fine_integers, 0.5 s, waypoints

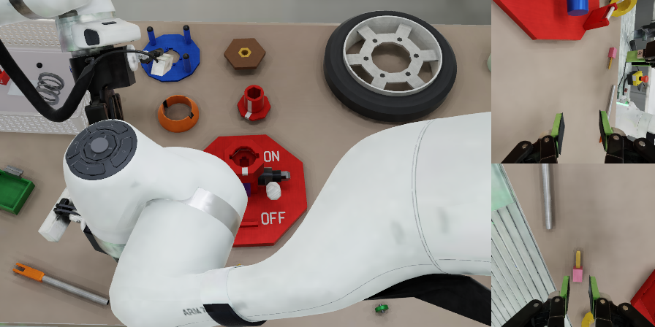R 231 140 66, -4 3 -100, 95 -32 -5, 24. L 416 212 77, -73 -17 -67, -67 -6 74, 43. Camera -13 -8 861, 47 2 -88, 2 -100 -1
23052,13983,6550,-25134,-17996,192,2388,41635,21194,7739,17952,-15718,-6201,4271

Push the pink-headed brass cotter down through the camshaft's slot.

23110,15080,6187,-25442,-18038,323,2422,41648,21172,7773,17948,-15712,-6196,4306
